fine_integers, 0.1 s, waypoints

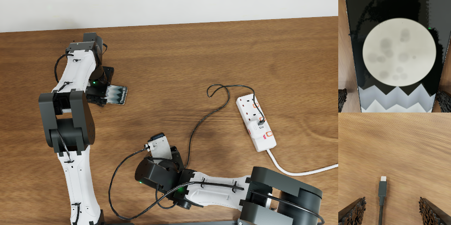R 239 72 52, 71 23 -66, 33 -95 2, 48. L 468 260 17, -1 2 -100, 99 -17 -1, 85. Camera 10 26 902, 39 1 -92, -4 -100 -3
23878,7191,5169,-27204,-4670,-12334,4811,46771,26019,1700,-23850,-20077,-147,8523

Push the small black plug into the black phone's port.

23953,7671,5603,-27074,-4517,-12442,4694,46835,25553,1534,-24190,-20028,137,8574
